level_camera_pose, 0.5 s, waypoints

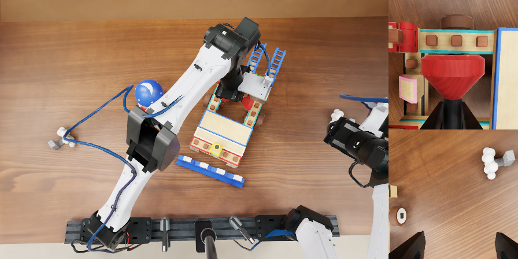R 366 575 175, 13 84 53, 88 15 -45, 60. L 132 646 306, 33 94 -8, -39 6 -92, 13. Camera 780, 0 95 30, 100 0 0
R592644294513584553588515455060 L533661327533594492461506408013

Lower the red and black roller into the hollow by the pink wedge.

R596646289523583551589503455060 L533664326530595490460503408000
